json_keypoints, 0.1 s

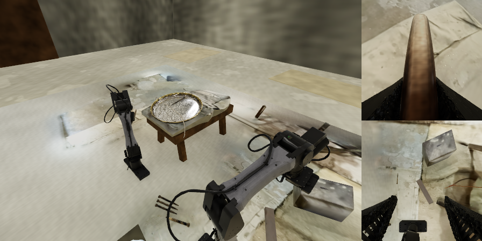R 272 -360 322, 49 -2 -87, -1 -100 2, 94. L 209 741 49, 48 43 -76, 73 -67 8, 49. Camera -287 -409 847, 55 62 -56, 74 -67 0
{"right": {"points": [212.6, -357.5, 426.1, 272.5, -303.3, 320.7, 271.4, -417.3, 323.1]}, "left": {"points": [151.1, 689.0, 139.9, 234.5, 717.5, 51.5, 183.9, 764.0, 45.7]}}

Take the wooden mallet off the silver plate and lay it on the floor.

{"left": {"points": [155.9, 693.4, 116.1, 227.1, 737.4, 29.1, 209.0, 755.6, 27.3]}}
